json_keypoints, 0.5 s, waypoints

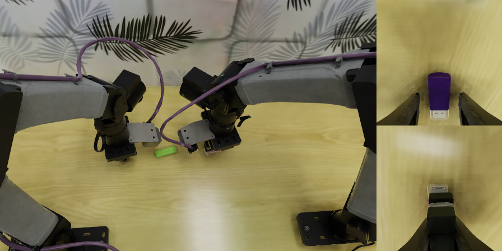R 222 -50 31, -1 -1 -100, 97 23 -1, 18. L 216 191 18, -1 1 -100, -98 -22 1, 36. Camera -66 68 652, 48 -7 -87, -7 -100 4
{"right": {"points": [223.3, -48.0, 151.3, 203.5, -54.0, 31.5, 240.8, -45.2, 31.0]}, "left": {"points": [217.6, 189.6, 137.6, 189.3, 184.9, 17.8, 243.7, 197.0, 17.4]}}

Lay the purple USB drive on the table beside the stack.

{"right": {"points": [222.1, -51.8, 145.4, 208.3, -55.0, 25.5, 232.7, -49.3, 25.2]}, "left": {"points": [216.7, 189.2, 138.2, 188.6, 184.6, 18.3, 243.6, 197.4, 18.2]}}
